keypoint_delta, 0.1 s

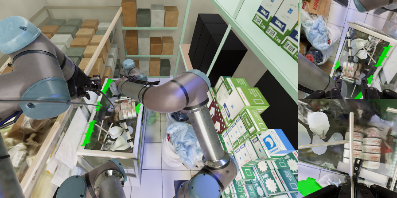R -119 851 772, 0 100 0, -22 0 98, 6. L -209 411 385, 13 92 38, -94 24 -26, 36. Camera 894, 1 75 66, 100 -1 0

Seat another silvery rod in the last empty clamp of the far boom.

R526498503491500506504500495 L500500500504499501496501499
